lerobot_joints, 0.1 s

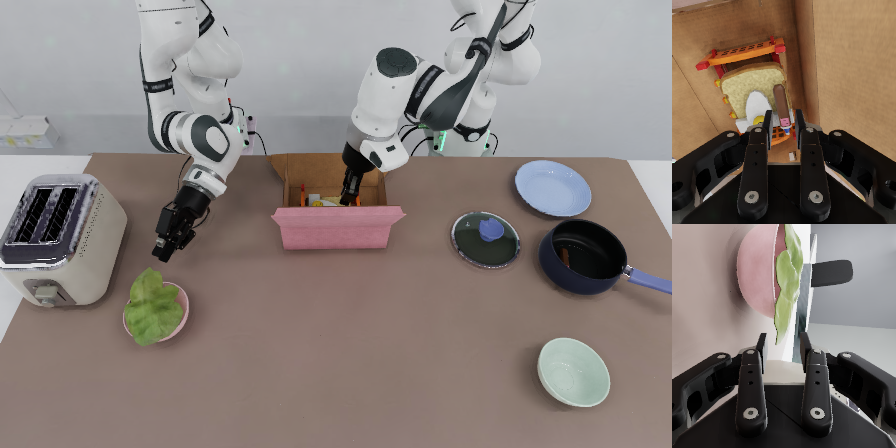R joints -13 1 23 -154 -141 123 74, 556 -412 81, 90 -37 -22, 20 -8 98, 34. L joints -19 3 -25 -118 -9 130 -117, 443 0 156, 4 -21 -98, 99 -15 7, 25. Camera 1052 -32 900, -58 1 -81, 0 100 2
{"right_j1.pos": -13.3, "right_j2.pos": 1.2, "right_j3.pos": 23.0, "right_j4.pos": -153.8, "right_j5.pos": -140.8, "right_j6.pos": 122.6, "right_j7.pos": 73.8, "right_grip.pos": 39, "left_j1.pos": -19.1, "left_j2.pos": 2.7, "left_j3.pos": -25.2, "left_j4.pos": -117.6, "left_j5.pos": -8.6, "left_j6.pos": 129.5, "left_j7.pos": -117.0, "left_grip.pos": 29}

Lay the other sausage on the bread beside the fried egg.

{"right_j1.pos": -13.3, "right_j2.pos": 1.2, "right_j3.pos": 23.0, "right_j4.pos": -153.8, "right_j5.pos": -140.8, "right_j6.pos": 122.6, "right_j7.pos": 73.8, "right_grip.pos": 39, "left_j1.pos": -16.8, "left_j2.pos": -0.7, "left_j3.pos": -23.6, "left_j4.pos": -119.5, "left_j5.pos": -11.2, "left_j6.pos": 125.6, "left_j7.pos": -103.8, "left_grip.pos": 29}
